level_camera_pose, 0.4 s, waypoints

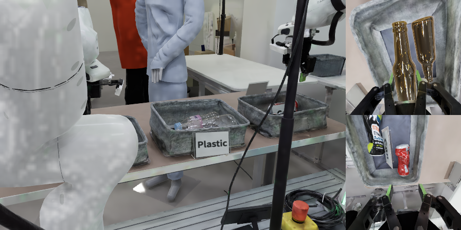R 480 271 1170, 4 98 17, -42 -13 90, 65. L -260 348 844, -3 99 11, 19 11 -98, 52. Camera 438, 0 34 94, 100 0 0
R620568543504598517458487590065 L435587461497599511519511402052

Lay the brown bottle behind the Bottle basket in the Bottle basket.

R620568542504599517458487590065 L435598462497599512520512403030
